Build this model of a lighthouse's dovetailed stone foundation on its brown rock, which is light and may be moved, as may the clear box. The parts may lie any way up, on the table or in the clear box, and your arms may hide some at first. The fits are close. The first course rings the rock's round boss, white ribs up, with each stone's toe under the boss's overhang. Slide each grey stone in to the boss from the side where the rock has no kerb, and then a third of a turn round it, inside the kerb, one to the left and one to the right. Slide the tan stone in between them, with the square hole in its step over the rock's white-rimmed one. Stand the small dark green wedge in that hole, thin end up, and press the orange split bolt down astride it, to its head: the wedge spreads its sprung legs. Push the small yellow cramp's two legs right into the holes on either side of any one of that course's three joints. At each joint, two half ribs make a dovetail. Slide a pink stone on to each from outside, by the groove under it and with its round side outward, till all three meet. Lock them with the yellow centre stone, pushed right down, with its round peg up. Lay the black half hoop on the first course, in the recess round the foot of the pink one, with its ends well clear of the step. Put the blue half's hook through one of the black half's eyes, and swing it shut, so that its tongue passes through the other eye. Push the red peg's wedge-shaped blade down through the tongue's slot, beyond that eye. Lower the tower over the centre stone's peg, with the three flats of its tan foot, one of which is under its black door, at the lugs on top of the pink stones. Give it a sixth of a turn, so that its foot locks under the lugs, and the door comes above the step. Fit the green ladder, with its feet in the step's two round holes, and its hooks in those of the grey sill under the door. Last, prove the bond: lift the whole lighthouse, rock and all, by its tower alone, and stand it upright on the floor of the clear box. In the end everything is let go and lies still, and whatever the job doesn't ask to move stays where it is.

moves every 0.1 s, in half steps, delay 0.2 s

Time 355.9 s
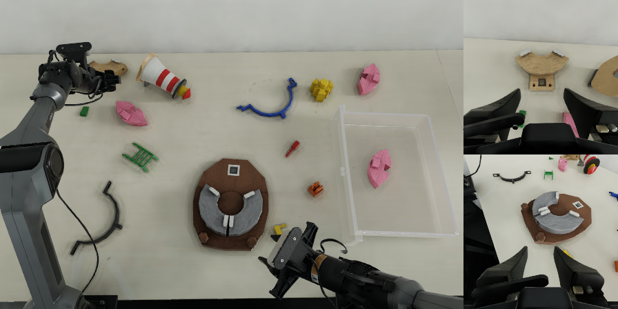C565 R520693285438572532549503587048 L410697398499585553600498506079

L502542507493500499500
L502536504494500498500
L502534504
L502534504
L502534504
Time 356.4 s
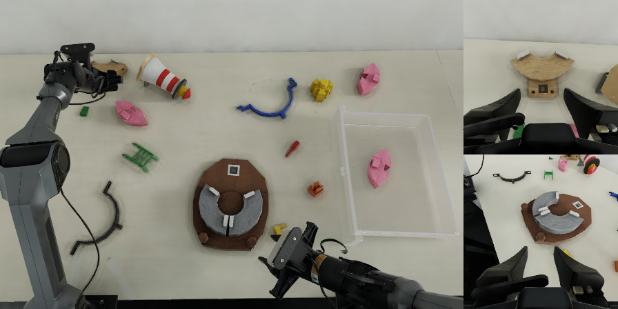C565 R520693285438572532549503587048 L409702401499585552600498506079

L503530503
L503526500
L504522495
L504520495
L504520495
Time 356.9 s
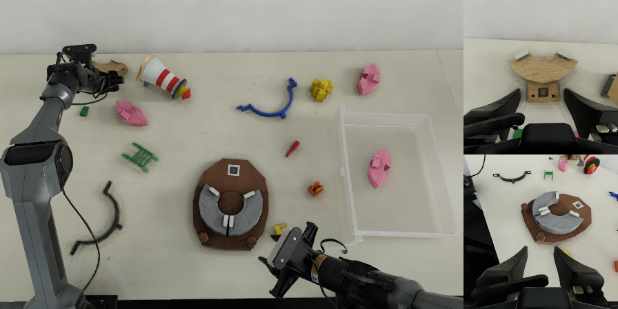C565 R520693285438572532549503587048 L409704402498585553600498506079

L504518495494500498467
L502516494496500499467
L504510495496500499481
L503508497498500499489
L503508497498500499489
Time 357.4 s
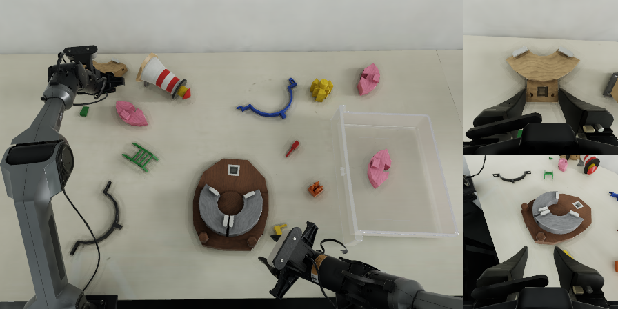C565 R520693285438572532549503587048 L409706402499586551600498506057

L503506497498500499489
L503506497
L503506497
L503506497
L503506497
L503506497
L501506498
L501506498
L501504498
L501504498
L500504497
L501504498
L500504497
L500504497
L501504498
L501504498
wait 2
L500484497
L497466497
L479450482495506503490
L460432466490512505490
L444430452489520507490
L426432445492524506490
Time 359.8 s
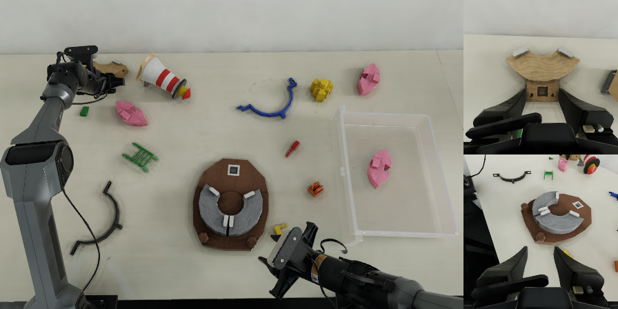C565 R520693285438572532549503587048 L409704397502590544600498500057

L422434452496524507490
L428436452499528507490
L434438449500532506490
L443440456503530505490
L444440455507530504490
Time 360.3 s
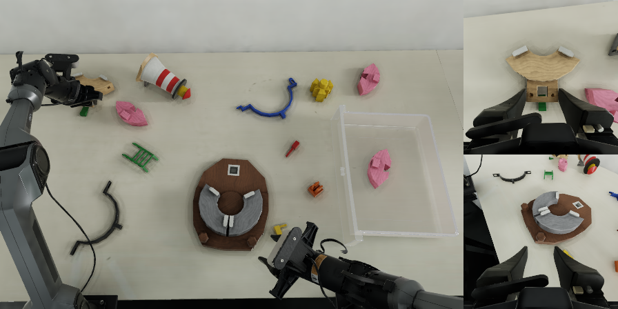C565 R520693285438572532549503587048 L397702382510594533598496481058

L446442449509532502490
L453444460509528502490
L454448455512530502490
L453450447514534499490
L463452460514528502490
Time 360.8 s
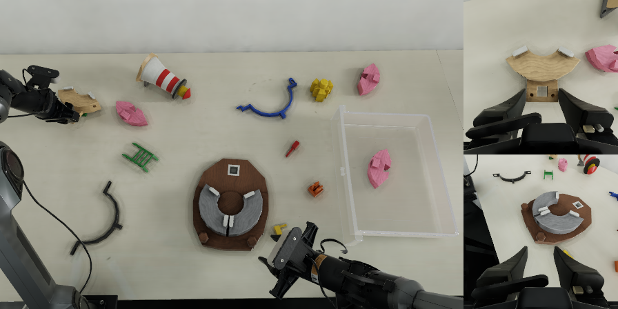C565 R520693285438572532549503587048 L391700371520594528593491464058

L463454458517528501490
L463456450521532500490
L467464443524538500490
L464470443527536499490
L470468467521522503490
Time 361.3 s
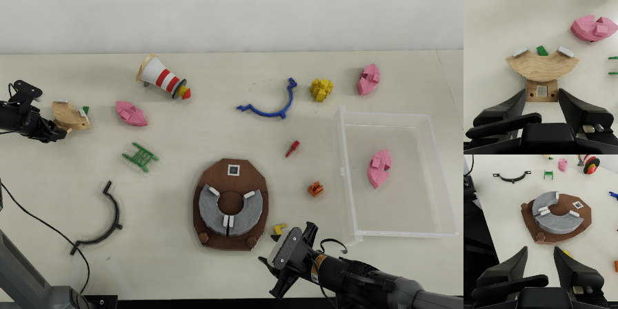C565 R520693285438572532549503587048 L386700357532590528581489443058

L476480479520516504490
L479488487519512506490
L481490492519510506490
L477492499515506507490
L474492506512500508490
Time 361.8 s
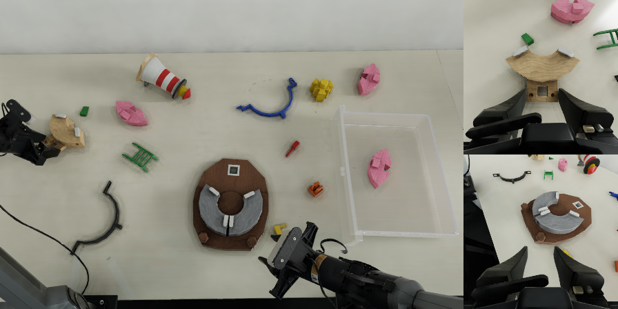C565 R520693285438572532549503587048 L385703349540586531572491431057

L477494509509498508490
L478496510508498506490
L479496509508498506490
L481494510506498505490
L481498507505498507490
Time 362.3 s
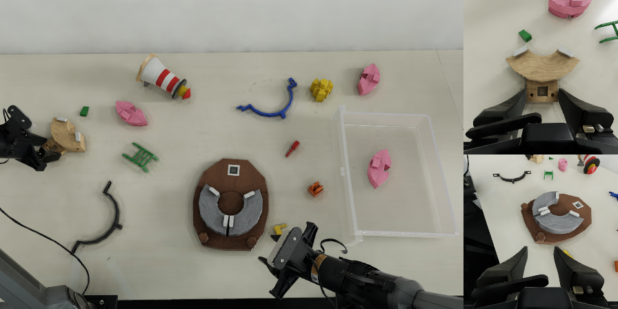C565 R520693285438572532549503587048 L384705349539586533572494430057

L482500506503498505490
L482502506503498505490
L482502506503498505490
L482502506503498505490
L483502504503498505490
L483502504
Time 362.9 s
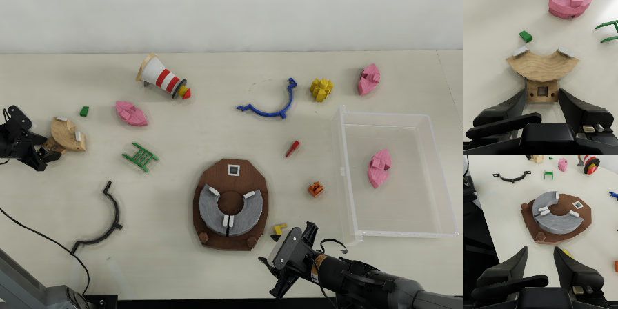C565 R520693285438572532549503587048 L384705349539586534571495430057

L483502504502498504514
L485502503502498504512
L485500503502498504507
L487488502
L490488502
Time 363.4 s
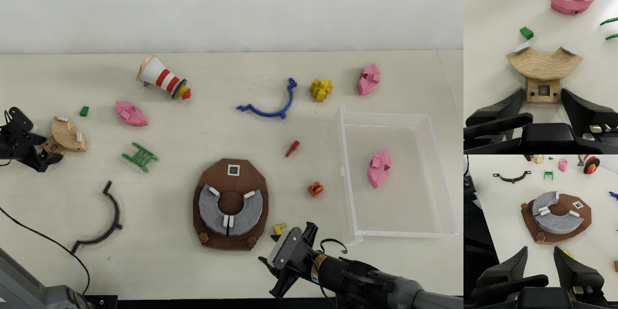C565 R520693285438572532549503587048 L383707349538586534572496431068

L493488502
L496490505
L496490505
L497490503
L499492502
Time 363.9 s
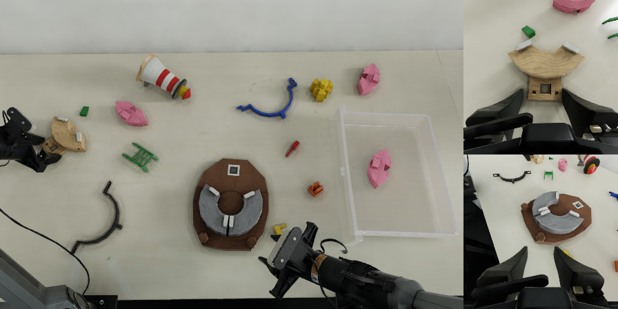C565 R520693285438572532549503587048 L382707349537586535572496431068

L499492502
L499494502
L502496501
hold
hold
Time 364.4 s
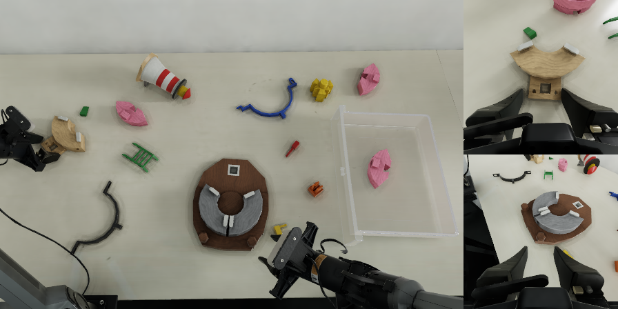C565 R520693285438572532549503587048 L382706350537586535572498431068

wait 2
L497486492
L490470484
L492462482494494498500
L496464483490490497500
L506474490481478494500
